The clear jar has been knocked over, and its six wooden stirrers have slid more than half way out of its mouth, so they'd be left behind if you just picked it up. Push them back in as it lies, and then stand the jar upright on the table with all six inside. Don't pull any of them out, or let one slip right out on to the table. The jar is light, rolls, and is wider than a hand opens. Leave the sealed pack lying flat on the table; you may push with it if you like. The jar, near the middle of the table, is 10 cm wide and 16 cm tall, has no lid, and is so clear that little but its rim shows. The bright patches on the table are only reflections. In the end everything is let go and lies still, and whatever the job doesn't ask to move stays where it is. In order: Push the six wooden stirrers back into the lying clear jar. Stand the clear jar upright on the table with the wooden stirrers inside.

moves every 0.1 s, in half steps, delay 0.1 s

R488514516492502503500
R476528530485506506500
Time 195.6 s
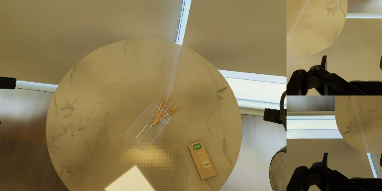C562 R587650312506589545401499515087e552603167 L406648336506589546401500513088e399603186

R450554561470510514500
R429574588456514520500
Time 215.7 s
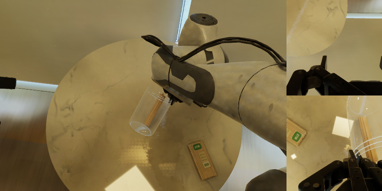C562 R525706348489598486422501563005e556582256 L406648336506589546401500513088e399603186

R528478496564496455494
R522484497564496455494
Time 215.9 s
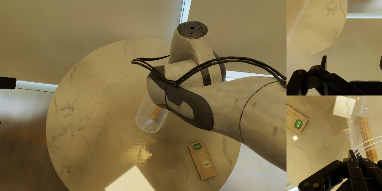C562 R528703349502600501423501563005e556579249 L406648336506589546401500513088e399603186

R516494498561494459494
R510504499557494462494
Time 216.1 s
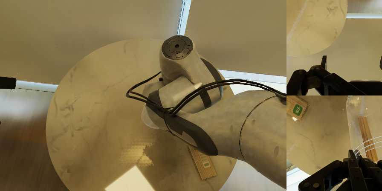C562 R530702350516597517423502564005e556578244 L406648336506589546401500513088e399603186

R506512497548492469494
R504516497541492474494
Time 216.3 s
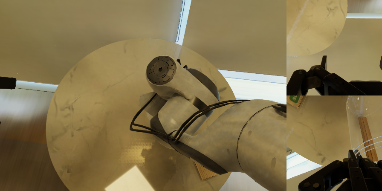C562 R531702351525593527423502564005e556578243 L406648336506589546401500513088e399603186

R500522498530492484494
R497526496523492489494
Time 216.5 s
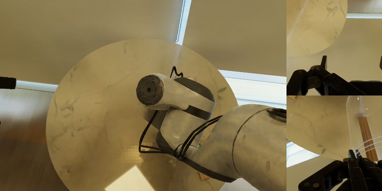C562 R532703351534585540423500564005e555578242 L406648336506589546401500513088e399603186

R495534495511492494494
R495540493503492495494
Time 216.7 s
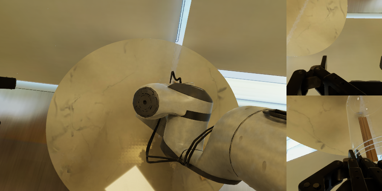C562 R533704352536582545423498564005e555578243 L406648336506589546401500513088e399603186

R493540493500492498494
R493540493500492498494
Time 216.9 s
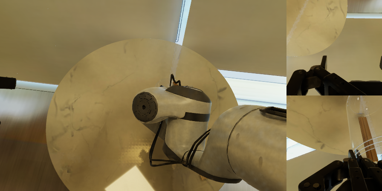C562 R533706352537581546423498564005e555578244 L406648336506589546401500513088e399603186

R491536495500492500494
R489532495498490500494
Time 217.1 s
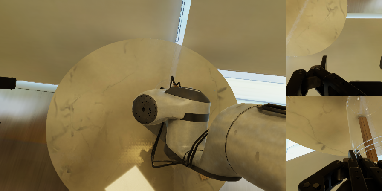C562 R533708352537580546424498564005e554578246 L406648336506589546401500513088e399603186

R487524496498490500494
R486518498498490500494
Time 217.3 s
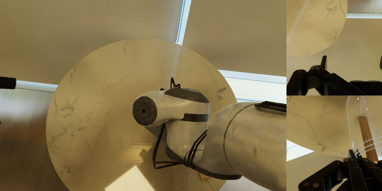C562 R534709351537580546424498565005e554579247 L406648336506589546401500513088e399603186

R486516498498490500494
R485516496498490500494
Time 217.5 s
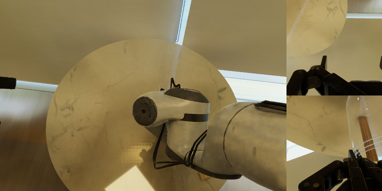C562 R534709351538580546424498565005e554579247 L406648336506589546401500513088e399603186

R485516496498490500494
R485516496498490500494
R487516496498492502494
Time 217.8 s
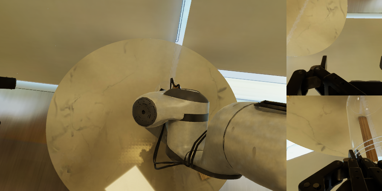C562 R534709351537580547423499564005e554579247 L406648336506589546401500513088e399603186

R489514495496494503494
R493514495
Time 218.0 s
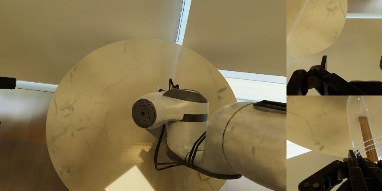C562 R533709352537580548422499563005e554579247 L406648336506589546401500513088e399603186

R495512495
R495512495
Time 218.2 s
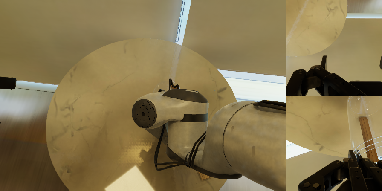C562 R533710352537580548422499562005e554579248 L406648336506589546401500513088e399603186

R495512495
R498506498498498502514
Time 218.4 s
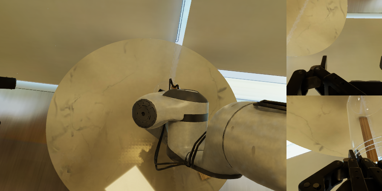C562 R533710352537580548422499562005e554579248 L406648336506589546401500513088e399603186

R501498504500500500510
R502496502500500500524
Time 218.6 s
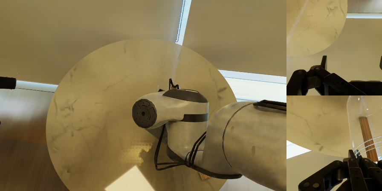C562 R533710352537580548422499562010e554579248 L406648336506589546401500513088e399603186

R503490504500500500515
R498474498500500500517
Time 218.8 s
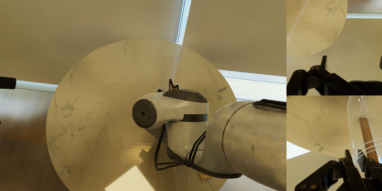C562 R533710352536580548422499562022e554579248 L406648336506589546401500513088e399603186

R493458491500500500508
R487442482500500500510
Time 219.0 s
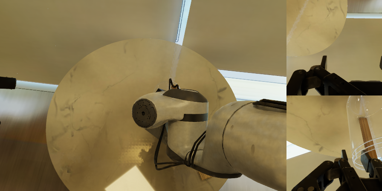C562 R532710352536580548422498562032e554579248 L406648336506589546401500513088e399603186

R486426474502500500505
R485412464502500498507
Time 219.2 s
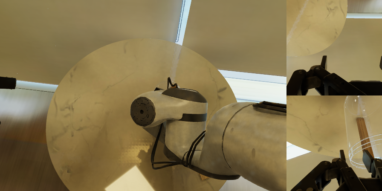C562 R530708352535581547422498562038e554579246 L406648336506589546401500513088e399603186

R487408451
R486406441499500494506
